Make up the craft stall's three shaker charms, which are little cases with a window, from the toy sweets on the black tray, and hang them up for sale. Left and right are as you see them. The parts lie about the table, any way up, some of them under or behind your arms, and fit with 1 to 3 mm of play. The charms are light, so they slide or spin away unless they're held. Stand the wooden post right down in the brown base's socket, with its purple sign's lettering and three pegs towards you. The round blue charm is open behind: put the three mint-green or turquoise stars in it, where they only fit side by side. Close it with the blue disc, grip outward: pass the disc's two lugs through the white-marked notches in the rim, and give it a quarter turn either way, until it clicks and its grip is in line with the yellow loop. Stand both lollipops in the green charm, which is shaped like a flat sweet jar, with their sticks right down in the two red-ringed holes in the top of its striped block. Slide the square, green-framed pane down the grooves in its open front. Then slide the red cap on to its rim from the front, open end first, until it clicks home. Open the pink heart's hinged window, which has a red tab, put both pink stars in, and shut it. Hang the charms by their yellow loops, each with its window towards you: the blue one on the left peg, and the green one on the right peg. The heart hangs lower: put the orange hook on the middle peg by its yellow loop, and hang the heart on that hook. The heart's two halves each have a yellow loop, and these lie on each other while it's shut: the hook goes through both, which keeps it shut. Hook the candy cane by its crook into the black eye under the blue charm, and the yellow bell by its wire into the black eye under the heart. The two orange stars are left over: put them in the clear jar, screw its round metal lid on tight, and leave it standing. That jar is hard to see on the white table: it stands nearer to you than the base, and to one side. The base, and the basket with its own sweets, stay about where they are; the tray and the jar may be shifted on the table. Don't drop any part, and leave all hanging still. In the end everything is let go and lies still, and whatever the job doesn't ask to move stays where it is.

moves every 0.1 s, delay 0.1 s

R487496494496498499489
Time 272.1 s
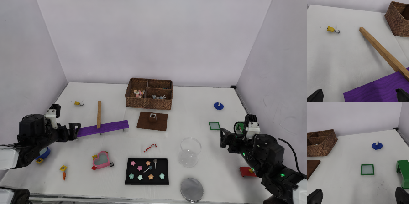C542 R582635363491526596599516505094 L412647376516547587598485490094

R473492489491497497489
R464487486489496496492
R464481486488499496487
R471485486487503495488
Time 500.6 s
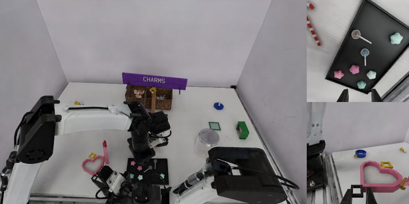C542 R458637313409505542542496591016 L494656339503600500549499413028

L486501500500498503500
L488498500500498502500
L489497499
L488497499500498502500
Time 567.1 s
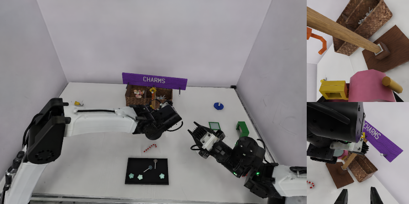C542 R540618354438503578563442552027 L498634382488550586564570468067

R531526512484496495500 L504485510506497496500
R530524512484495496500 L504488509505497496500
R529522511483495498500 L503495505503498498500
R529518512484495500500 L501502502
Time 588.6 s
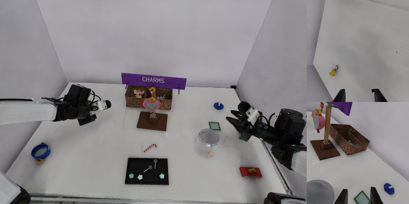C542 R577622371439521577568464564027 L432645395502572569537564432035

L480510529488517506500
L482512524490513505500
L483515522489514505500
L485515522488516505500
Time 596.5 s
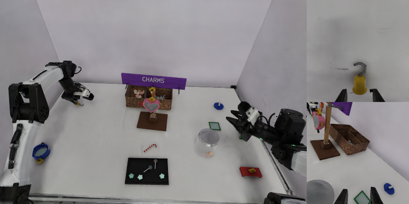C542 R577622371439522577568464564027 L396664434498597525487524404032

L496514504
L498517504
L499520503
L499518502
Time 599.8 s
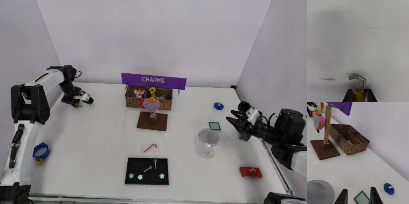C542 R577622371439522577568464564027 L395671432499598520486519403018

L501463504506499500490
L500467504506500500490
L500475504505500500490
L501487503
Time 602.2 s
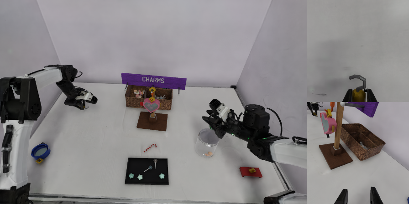C542 R553629377437529572567471569027 L413663417523596514487518402017

R464488524502510508500 L545485474499503480490
R463489524502510509500 L546484474499503480490
R463490523502510510500 L545483475499503480490
R463494520501510510500 L546483475498504480490
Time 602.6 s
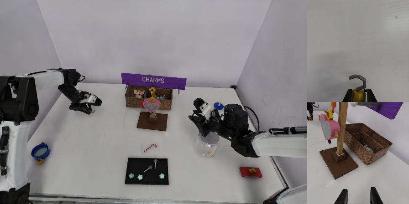C542 R540633381440531574570475567027 L424663410538592510487516402017

R463494518501510511500 L546484475498504479490
R463494517501509511500 L545484475498504479490
R462497515501510512500 L545484475497504479490
R463501513500510512500 L545482476498504479490
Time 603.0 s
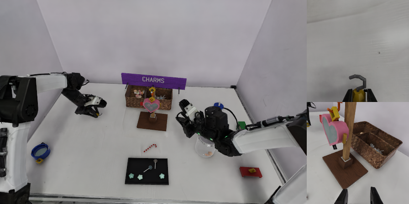C542 R528638383442531575574481565027 L435662403553585505487514402017

R464503510500510512500 L545482478498504479490
R466506507500510512500 L545482478497504479490
R468508504499510513500 L545481479497503478490
R470509503499510513500 L544481480497503478490
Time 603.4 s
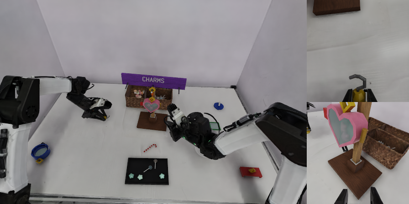C542 R517647382445532577578487561027 L447661399565576500486512402017

R478513496499509513500 L544482480496503478490
R486515490500509513500 L545480482497504477490
R493515487500509512500 L543479484497504478490
R498506491501507510500 L546481483496505476490
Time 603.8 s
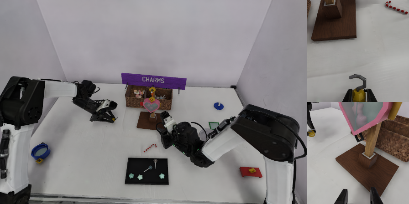C542 R511656379447532578581494558027 L459660395577564496486511402017

R502499497501506508500 L549482483495505475490
R502490503502505507500 L540485485495504478490
R501490504502504506500 L542488485494505478490
R502493503502504505500 L543491486493505477490
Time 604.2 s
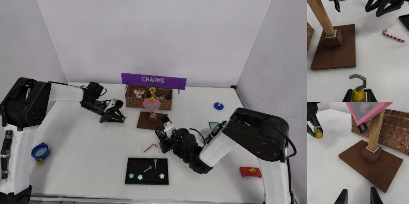C542 R511657377448530579583498556027 L471655393587549493485512402017

R502494502501503504500 L536495487493505480490
R501495502501503503500 L537499485492506480490
L535498487492506480490
L533496489493505481490
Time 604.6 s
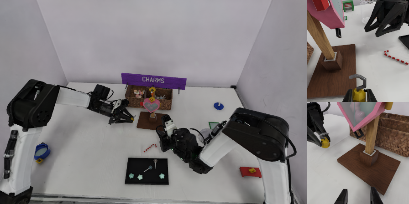C542 R511655378449528581585500553027 L481654392593535489485511402017

L524497489494505485504
R499501498 L520495489495505487490
R499501498 L517495490496505488493
R499501499 L516498490496504489494
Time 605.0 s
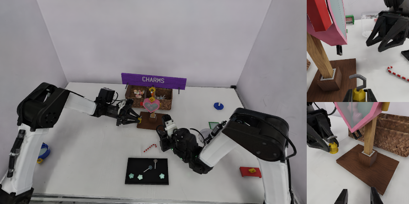C542 R511655378449527582585500553027 L489652391597522487484509402017

L514502488496504491493
L512503487496504493490
L510502488497504493490
L509501489498504494504
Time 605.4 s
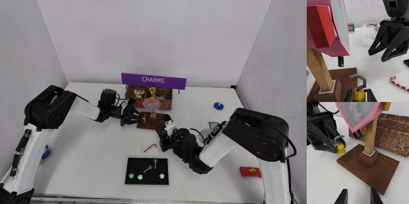C542 R511655378449527582585500553027 L494651391598513485484508402017

L509503489498504494500
L508503489498503495490
L506502490499503496490
L503501492500502498504
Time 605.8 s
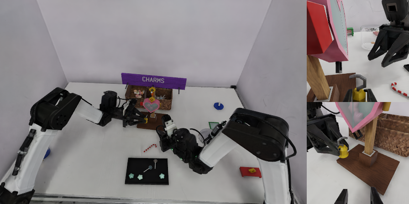C542 R511655378449527582585500553027 L497652390598508483483506402017

L501501493
L500503493500502499490
L500503493
L500503493500502499504
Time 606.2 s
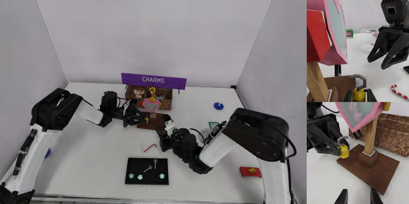C542 R511655378449527582585500553027 L497651390598507483482507402017

L500505494
L500507495499501501490
L499507497
L499505499499500501504
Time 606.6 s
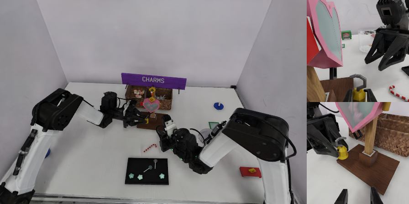C542 R511655378449527582585500553027 L497651389598506481481508402017

L499503500
L500502500500500501490
hold
L500501501500499500504
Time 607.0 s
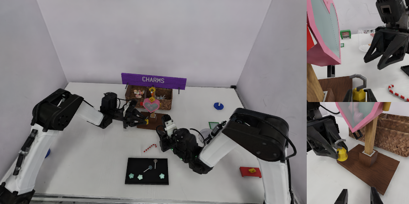C542 R511655378449527582585500553027 L497652388598507481480507402017

hold
hold
L500499501501500500490
hold
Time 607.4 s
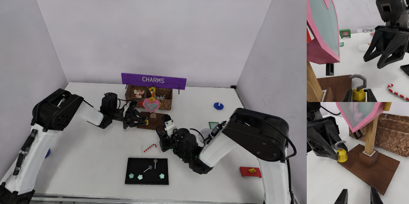C542 R511655378449527582585500553027 L497652388598507481480506402017

L502497504500499501504
L503496506499498501500
L504495507499498502500
L506492510499497502490
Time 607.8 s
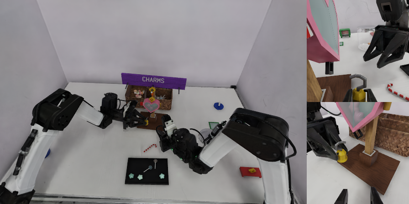C542 R511655378449528582585500553027 L497653388598508481481505402017

L507490512500496503490
L508487513501496502504
L507485512503497501500
L506484511503498500500
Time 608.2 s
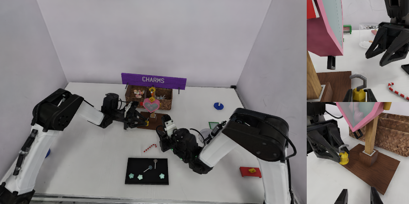C542 R511655378449528582585500553027 L498655389598510482482500402017

L505483510504498499490
L505482509505499498490
L505482508505499498504
L504482508505499498500
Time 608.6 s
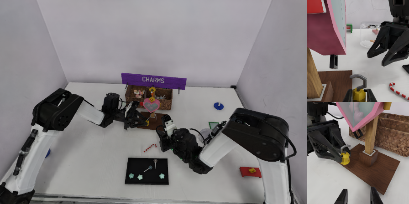C542 R511655378449528582585500553027 L498655390598511483483499401017

L504483507504499498500
L502487505503499499490
L501490503
L501491501502500499504
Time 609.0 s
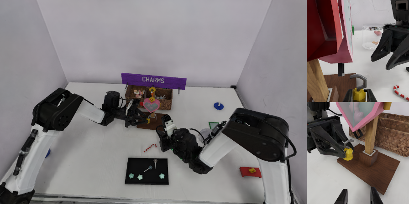C542 R511655378449528582585500553027 L499653391598511484484501401017

L501491500
L501491500
L500493500502500499490
L500495501
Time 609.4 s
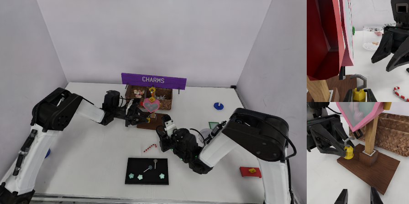C542 R511655378449528582585500553027 L499652391598511484484502401017

L500499500501500500504
hold
L499502500
L500502500499500500490
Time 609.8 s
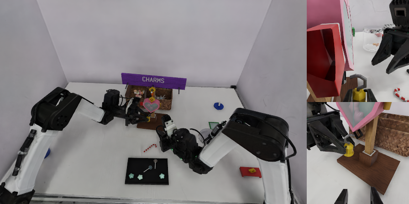C542 R511655378449528582585500553027 L499650392598510484484504401017

hold
L499502500499500500504
hold
hold
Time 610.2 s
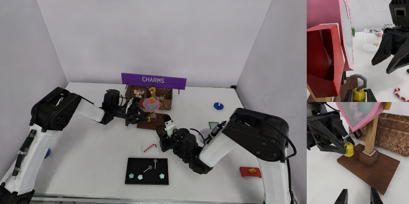C542 R511655378449528582585500553027 L499650392598510484484504401017

L500502500499500500490
hold
L500501501499500500504
L500501502498499500500
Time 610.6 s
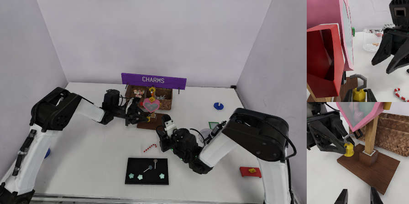C542 R511655378449528582585500553027 L499650392598510484484504401017

L501501503
L501501504499500500490
L500502507
L499504508500499500504
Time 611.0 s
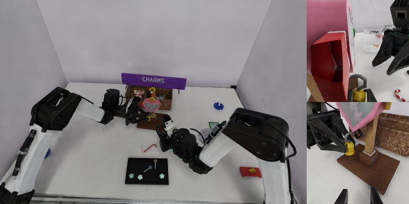C542 R511655378449528582585500553027 L500649392598509485484505401017

L498508507
L498512505
L499513505498500501490
L500514505
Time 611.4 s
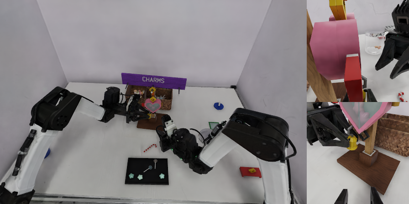C542 R511655378449528582585500553027 L500647394598509485484507402017

L500516505498500502504
L499519504497500502500
L499521502496500502500
L498522501496500502490
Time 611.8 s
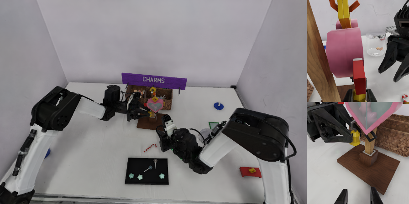C542 R511655378449528582585500553027 L501645395599508485484509402017

L498521501496500502490
L498520501496500502504
L498519501497500502500
L498518501497500502500
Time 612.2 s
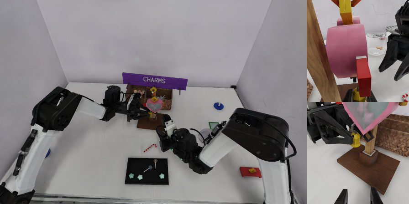C542 R511655378449528582585500553027 L501648395598509485484507402017

L498511500498500502490
L498504501
L498500501500500500504
L498498501
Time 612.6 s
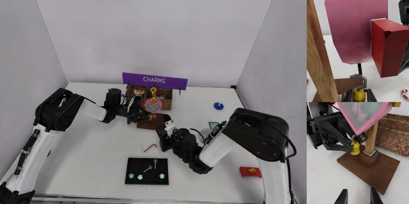C542 R511655378449528582585500553027 L501651395598510485484505401017

L499498501
L500498500501500500490
hold
L501498499501501500504
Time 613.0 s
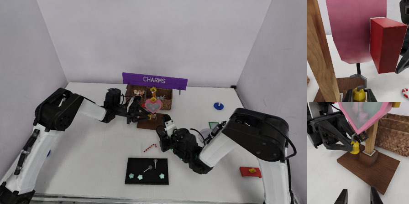C542 R511655378449528582585500553027 L500651395598510485485505401017

L500498499
L500498499500500500490
L500498499
L500499499500500500504
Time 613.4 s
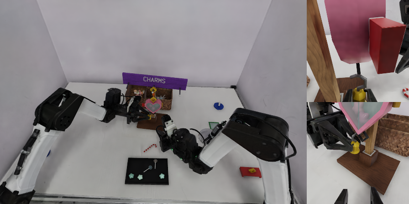C542 R511655378449528582585500553027 L500651395598510485484505401017

L501499496
L503499493500500500490
L502499492
L501499492499499499504
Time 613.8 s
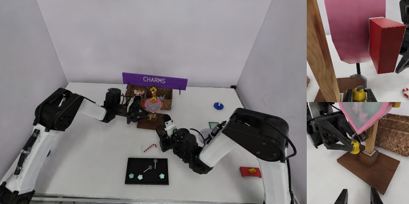C542 R511655378449528582585500553027 L500651395598510485484505401017

L499499492
L500498491
L500496491500498499490
L500495492
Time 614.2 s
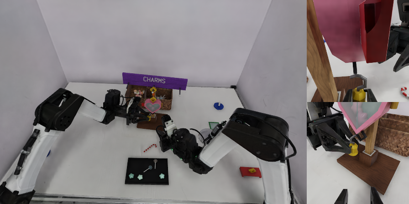C542 R511655378449528582585500553027 L500652394598509485485505401017

L501494491500497499504
L502491493501497499500
L502489494501497499490
L503487496
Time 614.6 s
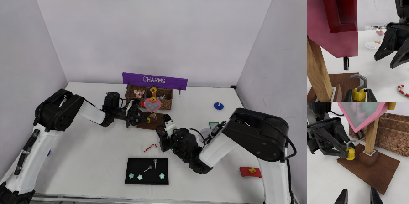C542 R511655378449528582585500553027 L499654393599510486485504401017

L503486497502498499504
L503486497
L503488496501498499490
L502489497
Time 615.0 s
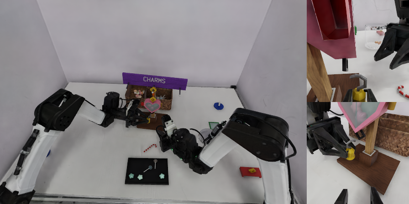C542 R511655378449528582585500553027 L499653392599510487486504401017

L502493498501499499504
hold
L499502501
L499503500499500501490
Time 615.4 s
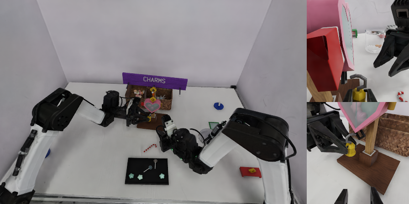C542 R511655378449528582585500553027 L500650392599509488487506401017

L499503500
L499503500499500501504
L499503500
L499503500499500501490
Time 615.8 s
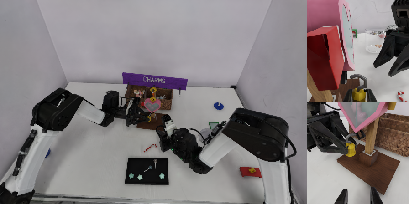C542 R511655378449528582585500553027 L500650392599509488487506401017

L499503500
L499502500499500500504
hold
L500501500500500500490
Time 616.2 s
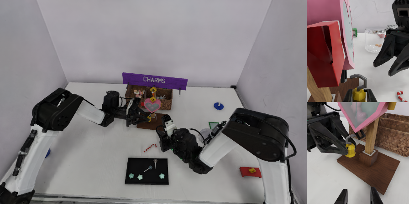C542 R511655378449528582585500553027 L500650392599509488487505401017

hold
L499501498500500500504
L497501495
L496500493500500500490
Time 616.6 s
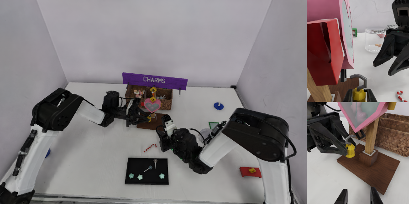C542 R511655378449528582585500553027 L500652391599510488487504401017

L496497493
L498491496503500498504
L500488499505500497500
L501488501505500497490
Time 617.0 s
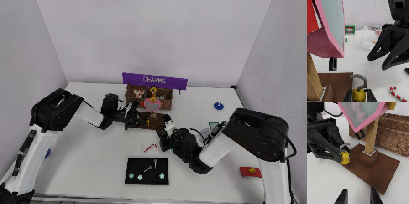C542 R511655378449528582585500553027 L498653389599511487487501401017

L501490501504500498490
L501491501503500498504
L501491501503500498500
L501492501503500499500
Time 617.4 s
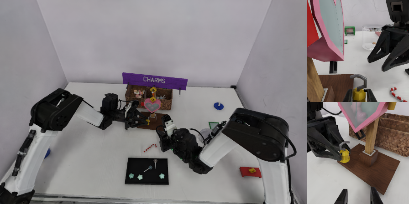C542 R511655378449528582585500553027 L498652389599510488487503401017

L501494501502500499490
L501497500
L500500500500500500504
L500502500
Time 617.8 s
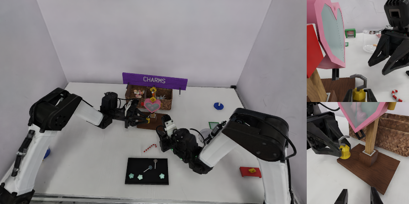C542 R511655378449528582585500553027 L499650389599509488487506401017

L500502500500500500490
L500502500
L500502500500500500504
L500502500
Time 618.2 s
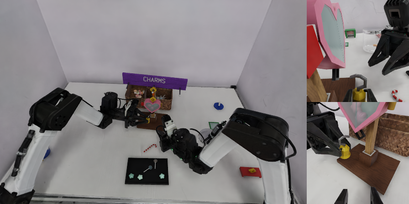C542 R511655378449528582585500553027 L499650389599509488487506401017

L500502500499500500490
L500502500
L500502500499500500504
L500503500
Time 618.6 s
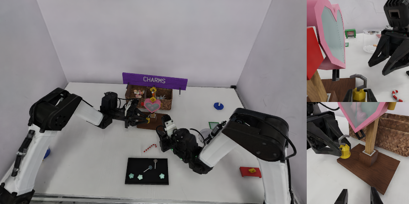C542 R511655378449528582585500553027 L499650389599508488487506401017

L500503500
L500503500499500501490
L500503500
L500503500499500501504
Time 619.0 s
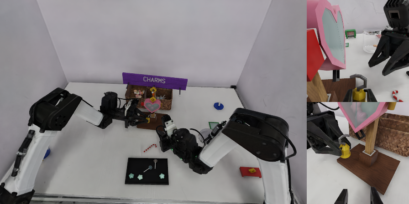C542 R511655378449528582585500553027 L499650389599508488487506401017

L500503500
L500503500
L500503500499500501490
L500503500
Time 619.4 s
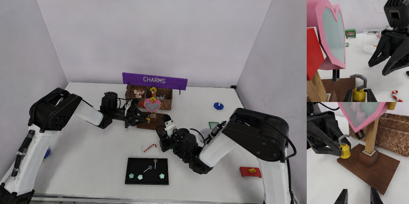C542 R511655378449528582585500553027 L499650389599509488487506401017

L500502500500500500504
hold
L500501500500500500490
L502500503
